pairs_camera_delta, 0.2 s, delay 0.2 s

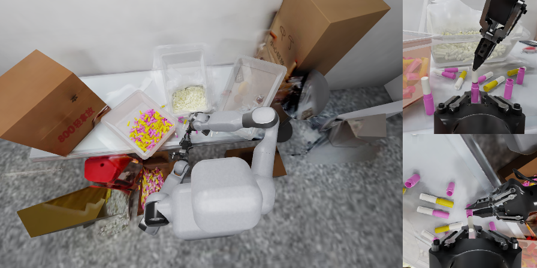R -104 -29 1222, -35 13 93, -49 82 -30, 9. L -105 -7 1276, 8 -78 62, 100 7 -4, 14. Camera 1210, -2 -35 -93

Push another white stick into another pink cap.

R: position x=+1 y=+4 z=+13 rotation rx=-0.1 ry=+0.1 rz=+0.1 grip=-9 | L: position x=+0 y=+0 z=+0 grip=-14
